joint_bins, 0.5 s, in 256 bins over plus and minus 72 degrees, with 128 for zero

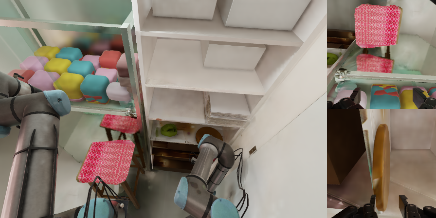R joints 59 23 92 -286 -95 91, 488 -408 -302, 81 -57 -16, 13 -9 99, 42. L joints 108 -113 106 -109 -99 17, 379 471 402, 44 -1 -90, 2 100 0, 87. Camera -52 6 917, 64 -1 -77, 1 -100 2

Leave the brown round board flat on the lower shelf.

136 122 120 143 120 129 122 128 128 128 128 128 128 254
